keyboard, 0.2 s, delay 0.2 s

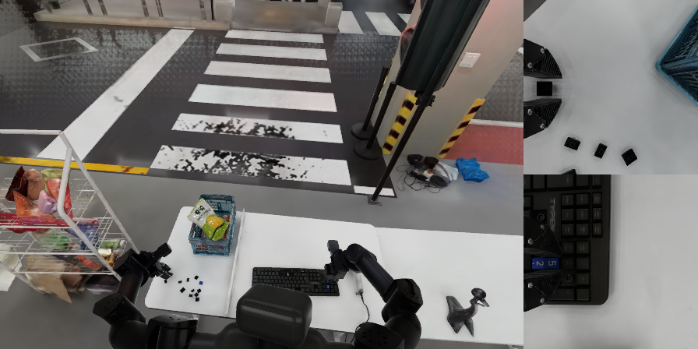R 355 1294 511, 0 100 4, 100 0 -1, 15. L -457 1309 557, 29 94 19, 57 0 -83, 24. Camera 1332, 1 72 69, 100 -2 0

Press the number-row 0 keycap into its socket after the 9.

R> r1 x15
